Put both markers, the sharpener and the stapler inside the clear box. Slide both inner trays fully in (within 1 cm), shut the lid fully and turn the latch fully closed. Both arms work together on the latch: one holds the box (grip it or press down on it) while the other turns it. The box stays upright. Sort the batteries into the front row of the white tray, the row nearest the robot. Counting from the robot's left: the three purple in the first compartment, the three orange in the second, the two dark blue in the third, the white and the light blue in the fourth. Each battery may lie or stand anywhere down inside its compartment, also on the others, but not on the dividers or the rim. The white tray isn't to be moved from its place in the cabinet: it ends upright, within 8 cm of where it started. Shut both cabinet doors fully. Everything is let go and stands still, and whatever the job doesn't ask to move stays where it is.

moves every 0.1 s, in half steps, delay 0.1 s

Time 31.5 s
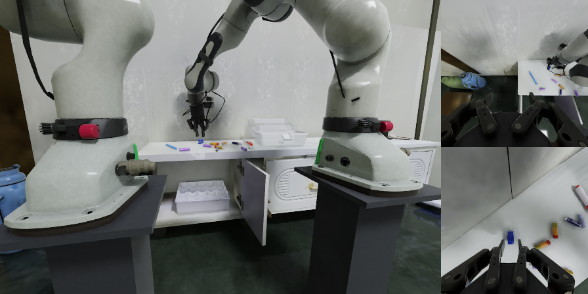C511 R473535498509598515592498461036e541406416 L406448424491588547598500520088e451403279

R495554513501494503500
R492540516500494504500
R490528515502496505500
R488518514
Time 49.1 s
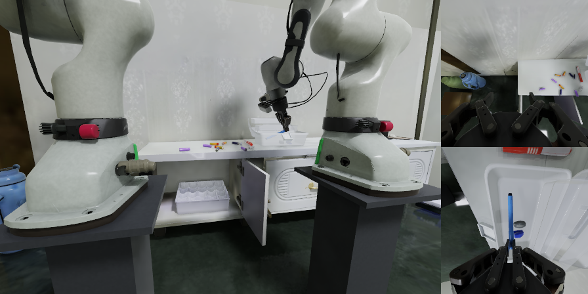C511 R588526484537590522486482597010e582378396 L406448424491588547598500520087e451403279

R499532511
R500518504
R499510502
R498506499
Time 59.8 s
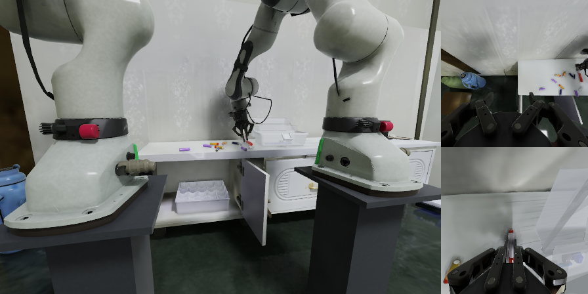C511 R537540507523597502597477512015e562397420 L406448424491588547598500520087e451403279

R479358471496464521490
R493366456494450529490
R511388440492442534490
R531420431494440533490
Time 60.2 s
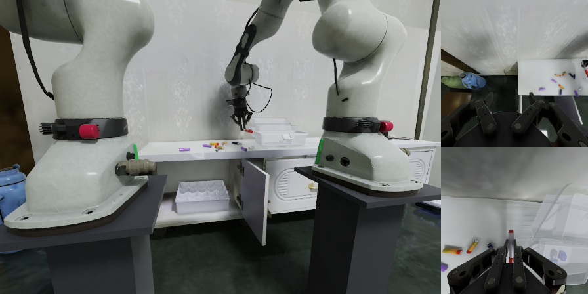C511 R534520506512599504593487533015e568389412 L406448424491588547598500520087e451403279

R542444432498440530490
R547464439504440527490
R549472444509442527490
R548478451512444524490
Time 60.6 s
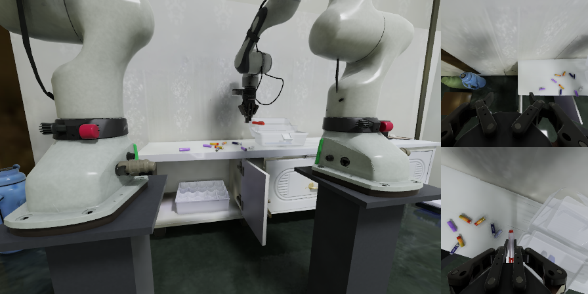C511 R542513498498600504579499561015e576381402 L406448424491588547598500520087e451403279

R548480455513444523490
R544484462517446520490
R539486468519446519490
R533492475519448519490
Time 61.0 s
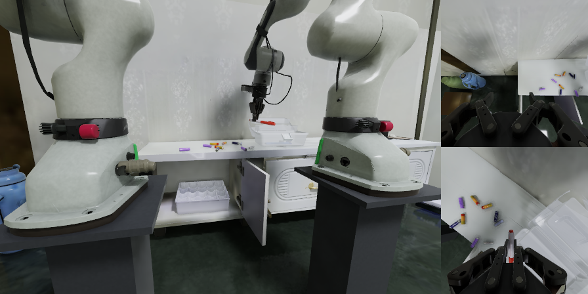C511 R549511493486599507558502582015e580378395 L406448424491588547598500520087e451403279

R533496476520450517490
R532502478521452515490
R533504479524452515490
R536508474525452513490
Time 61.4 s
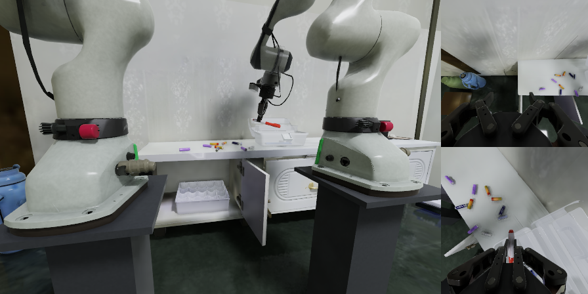C511 R553512490476597510533499594015e582377392 L406448424491588547598500520087e451403279

R541512469524454510490
R545520465525456508490
R547528466526460507490
R544544471522466505490
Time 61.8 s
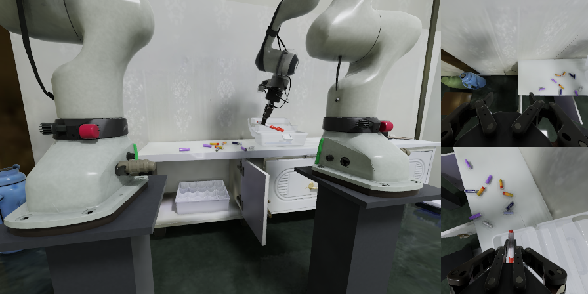C511 R558516486468594512508490599015e583377392 L406448424491588547598500520087e451403279

R539558477521472504490
R530564491515482501490
R524568501509490500490
R520564510505496498490
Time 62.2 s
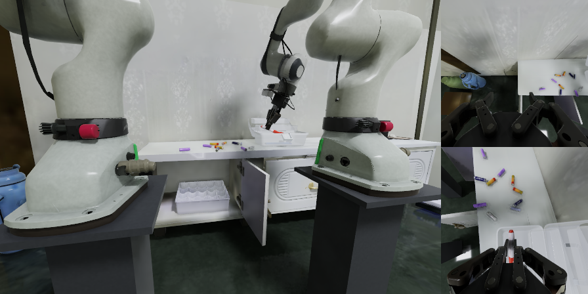C511 R562523481464592515495482598015e583377394 L406448424491588547598500520087e451403279

R516558517
R511540522
R509526522
R508518520
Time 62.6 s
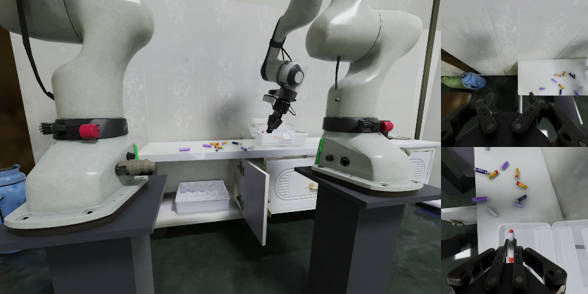C511 R563529481464592514494483598015e583379399 L406448424491588547598500520087e451403279

R509512518505504498490
R510512516505504498490
R507512513
R503510508
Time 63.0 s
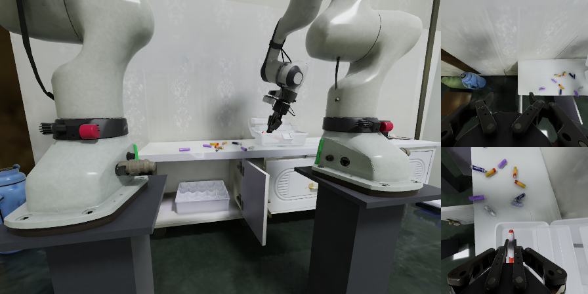C511 R564529483464592516495481598015e583380400 L406448424491588547598500520087e451403279

R502508505
R499504502
hold
hold
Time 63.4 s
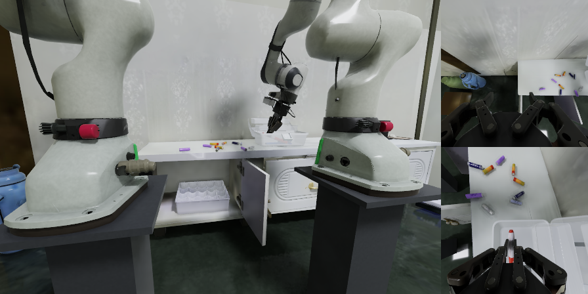C511 R564531484465592516495481598015e583380402 L406448424491588547598500520087e451403279

R498496499
R498496499
R498496499
R498496499
R501496498
R501496498
R501496498
R501496498
R501496498500500500514
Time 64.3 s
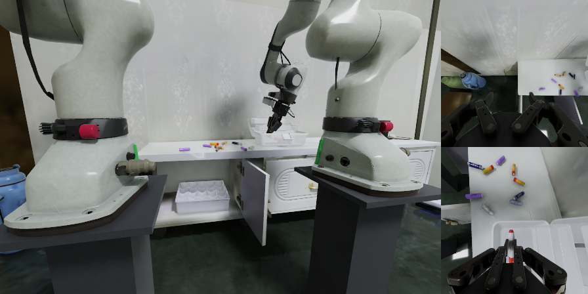C511 R563531484465592516495481598015e583380402 L406448424491588547598500520087e451403279

R501496498500500500509
R501496498500500500509
R501494498
R513464493
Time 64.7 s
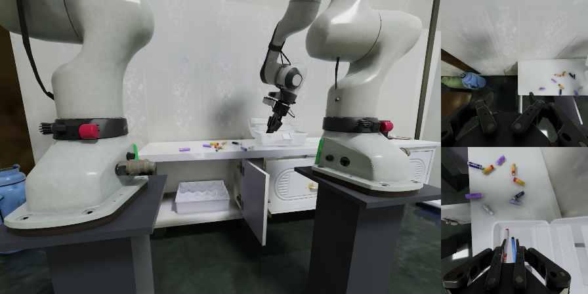C511 R564531484465592516495481598024e583380401 L406448424491588547598500520087e451403279

R526432489500502500500
R534418491496520498500
R537416485493538496500
R532432485489554494500
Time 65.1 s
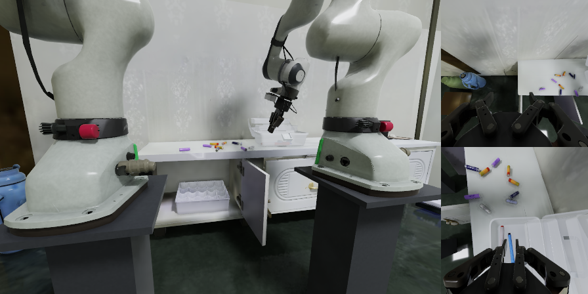C511 R568522487467592520504480598024e584378395 L406448424491588547598500520087e451403279

R528452485488562494500
R528468490490564493500
R530476495493564492500
R530480499495564493500
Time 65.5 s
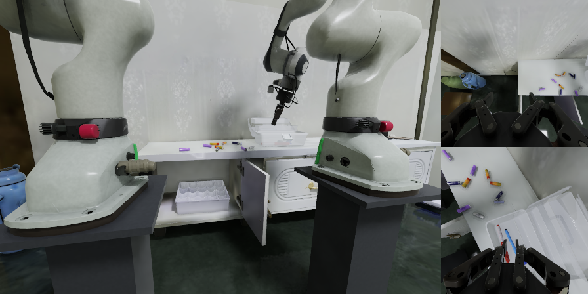C511 R572515488477594525537485592024e584375387 L406448424491588547598500520087e451403279

R527478500497562494500
R526478502500562496500
R528478503502562496500
R530480507503562499500
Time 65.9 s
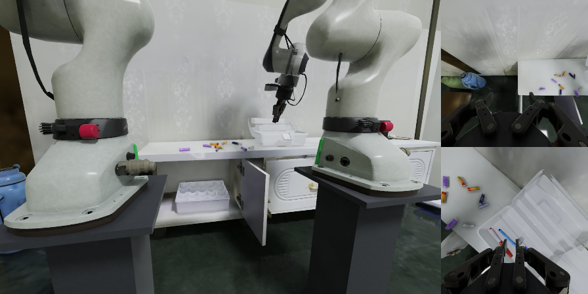C511 R575511491488595530565485574024e585375385 L406448424491588547598500520087e451403279

R533482510504562502500
R530488520503566506500
R528494528503568511500
R525504540502568517500
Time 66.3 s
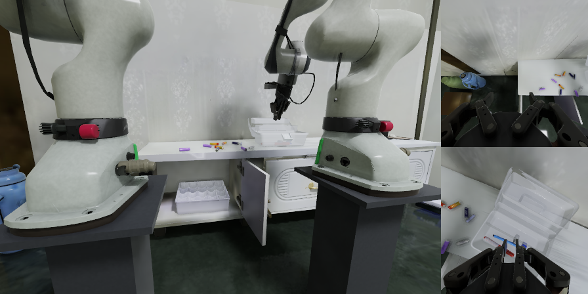C511 R578509494495594535588487546024e585375384 L406448424491588547598500520087e451403279

R520514553501566521500
R514538564499558520500
R510562573500550518500
R507582560499532511500
